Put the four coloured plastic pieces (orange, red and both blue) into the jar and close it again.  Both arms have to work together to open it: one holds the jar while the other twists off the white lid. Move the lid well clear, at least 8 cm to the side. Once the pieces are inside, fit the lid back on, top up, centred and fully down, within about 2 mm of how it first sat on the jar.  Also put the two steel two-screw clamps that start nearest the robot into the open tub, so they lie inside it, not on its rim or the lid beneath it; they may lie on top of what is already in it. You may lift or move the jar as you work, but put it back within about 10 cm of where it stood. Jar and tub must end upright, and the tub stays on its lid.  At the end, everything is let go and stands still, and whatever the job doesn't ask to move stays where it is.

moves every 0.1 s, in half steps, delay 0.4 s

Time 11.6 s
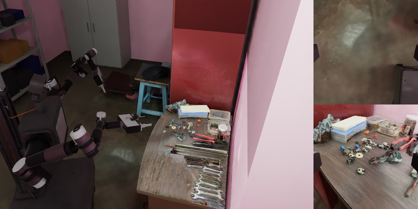C534 R478748576584523549551496414082e423695456 L391766699531595505520499402082e322743754 E500523

hold
hold
L501500494e504498499
L504500478497502504500e515490496
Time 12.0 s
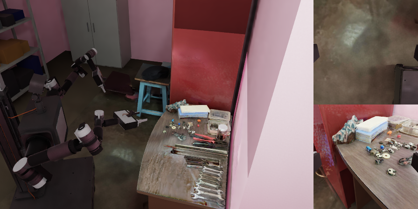C534 R472748586580522556557500418082e426698462 L390766699531595505520499402082e322742754 E500523

L507498459493502507500e529480495
L508496443490502508500e542468489
L507494424492502513500e553454485
L501492411491500517500e565438477
L494490404493498519500e566426469
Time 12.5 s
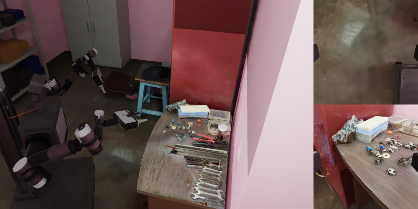C534 R472748586580522556557500418082e426698462 L391766696529596503519497402082e324741754 E500523

L489488401496494524500e568410459
L481486401499488526500e566396447
L474486404503480529500e556384435
L469486409507472530500e546374423
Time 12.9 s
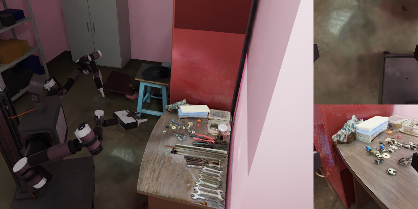C534 R472748586580522556557500418082e426698462 L391765678519598495519492402082e336730749 E500523

L467484419514462527500e532366410
L470484428518454525500e516364397
L478484437521446522500e499368390
L488486443524436516500e482370379
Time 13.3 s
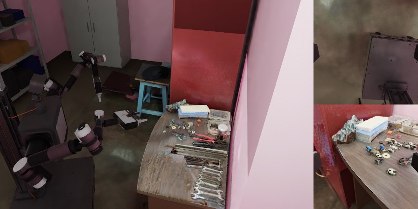C534 R472748586580522556557500418082e426698462 L386763657498600495533496406082e348708737 E500523

L497486449525428510500e467380373
L509486459524426504500e453396372
L526486468523422498500e441406370
L539482476520418491500e435422373
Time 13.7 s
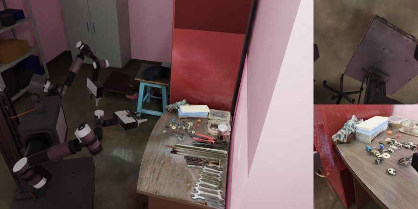C534 R472748586580522556557500418082e426698462 L380759641480598502565515426082e351680716 E500523

L549478486517420485500e431438380
L556474495514424480500e430452386
L559468502510428479500e435466395
L559464508506436479500e441476409
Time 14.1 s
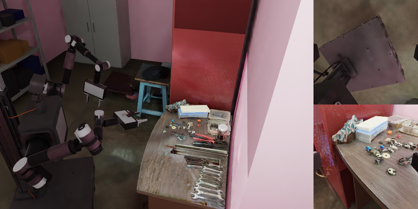C534 R472748586580522556557500418082e426698462 L382757632474597504592526469082e343660692 E500523

L554464514504446478500e450486424
L542468513503458482500e460492440
L531474511502470486500e471496456
L517484507501484492500e482498477
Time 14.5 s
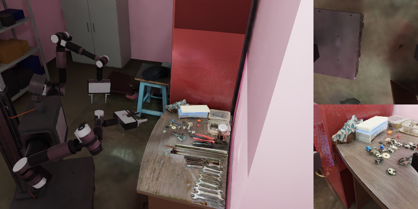C534 R472748586580522556557500418082e426698462 L394751630487599501594512533082e328649667 E500523

L506494503501494496500e493500491
hold
hold
hold
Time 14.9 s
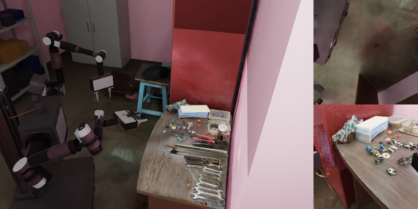C534 R472748586580522556557500418082e426698462 L403745632498600500581501558082e321647655 E500523

hold
B505500497
B510499495
B515499494
B518499492
B520499492
B520498492
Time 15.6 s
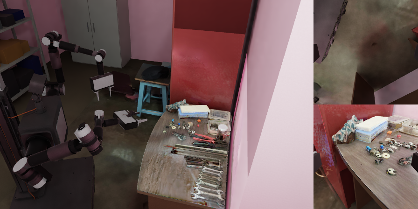C534 R473748585580522556557500418082e426698462 L404744632500600500580500559082e320647654 E500523

B520498491
B520498491
B520498491
B520498491
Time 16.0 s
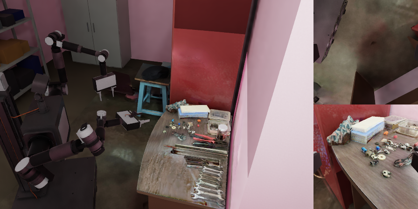C534 R477748584581522555556500417082e428698461 L409744632500600500581500558082e325647655 E500523

B520498491
B520499491
B520499491
B520499492
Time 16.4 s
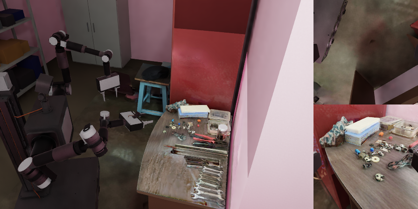C534 R482748582582522553555500416082e432698459 L415744630500600500582500557082e332647655 E500523

B520498491
B520498491
B520498491
B520498491
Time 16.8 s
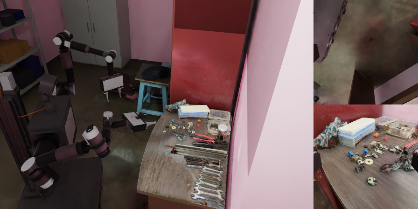C534 R488748579583522552553500415082e435698458 L421744629500600500583500556082e338647655 E500523

B520498491
B520498492
B520498491
B520499491
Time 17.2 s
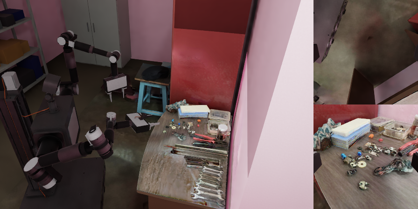C534 R493748577583522551552500414082e438698457 L427744628500600500584500554082e345647655 E500523

B520499491
B520499491
B520498492
B520498492
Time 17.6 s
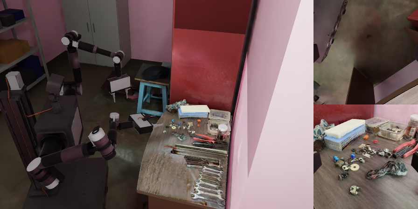C534 R498748574584522549550500414082e442698455 L433744627500600500585500553082e351647655 E500523

B520498491
B520498491
B520498491
B521499491
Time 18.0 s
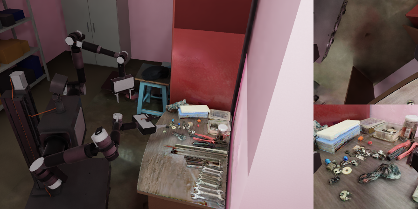C534 R504748572585522548549500413082e445698453 L439744625500600500586500552082e358647655 E500523

B521499491
B521499491
B520498491
B520498491
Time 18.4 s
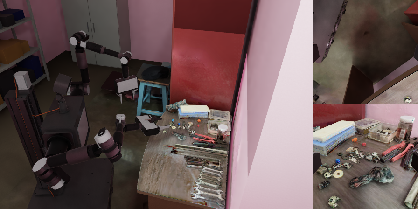C534 R509748569586522546548500412082e448698452 L445744623500600500586500550082e365647655 E500523

B520498491
B520498491
B520499492
B520499492
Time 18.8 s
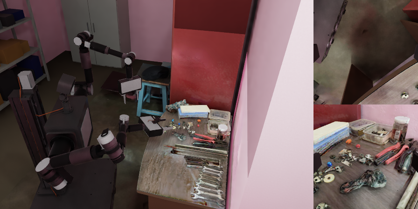C534 R514748566587522545546500411082e452698450 L451744622500600500587500549082e371647654 E500523

B520499491
B520498491
B520498491
B520498491
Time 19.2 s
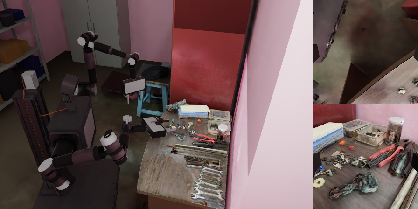C534 R519748564587522544545500411082e455698448 L457744620500600500588500547082e378647654 E500523

B520499491
B520499491
B520499491
B520498491
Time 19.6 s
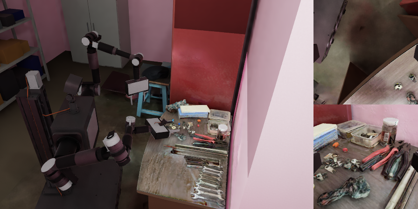C534 R523748561588522542543500410082e458698446 L463744618500600500589500546082e383647653 E500523

B520498492
B520498492
B521499491
B521499491
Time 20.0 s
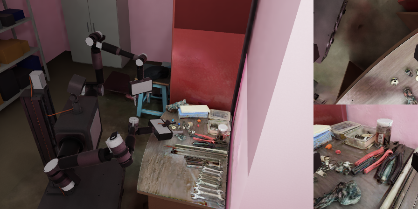C534 R529748558589522541542500409082e461698444 L469744616500600500590500544082e391647652 E500523

B521499491
B520499491
B520498491
B520498491
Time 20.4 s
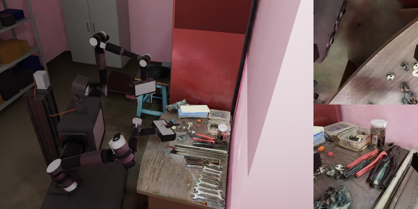C534 R533748555589522540541500409082e464698443 L474744614500600500590500543082e396647652 E500523

B520498492
B520499492
B520499491
B520499491
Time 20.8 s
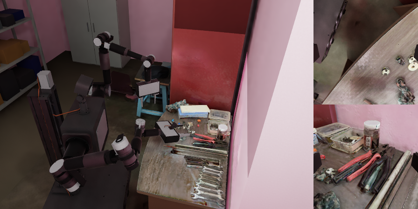C534 R539748551590522538539500408082e467698440 L481744612500600500591500541082e404647651 E500523

B520499491
B520498491
B520498491
B520498491
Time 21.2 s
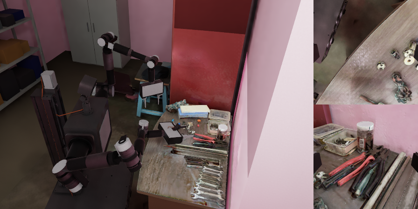C534 R544748548591522536537500407082e470698438 L487744609500600500592500540082e410647650 E500523

B521499492
B521499491
B521499491
B520499491
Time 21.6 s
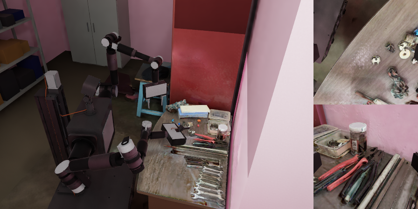C534 R548748545591522535536500407082e473698436 L493744607500600500592500539082e417647648 E500523

B520499491
B520499491
B515499494
B510499496
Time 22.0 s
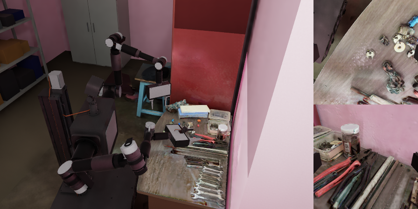C534 R553748542592522533534500406082e476698434 L499744605500600500593500537082e423647647 E500523

B506499498
hold
hold
hold
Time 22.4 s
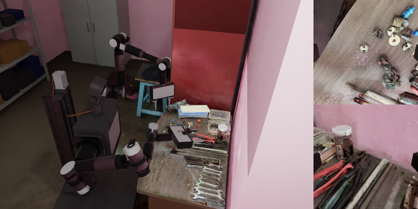C534 R558748538592522532533500406082e479698432 L504744602500600500593500536082e429647646 E500523

hold
L505518491e511502493
L515562468e535508472
L519610448e561516449
L510636441e572522440
L501628448e567526445
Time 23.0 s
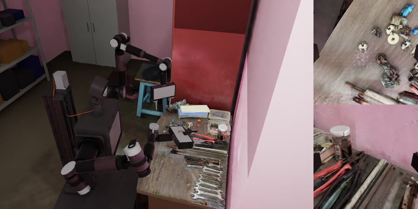C534 R558748538592522532533500405082e480698432 L505744602501600500593499536082e431647645 E500523

L495584468e542518463
L495536488e518510482
L498508498
hold
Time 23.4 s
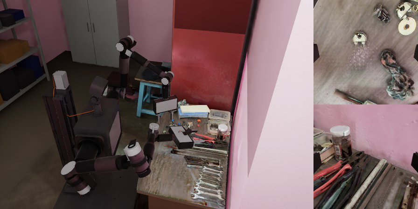C534 R558748538592522532533500405082e480698432 L509766591501600500593499536082e441650636 E500523

hold
hold
L500504500500498500460
L500508500500498500460
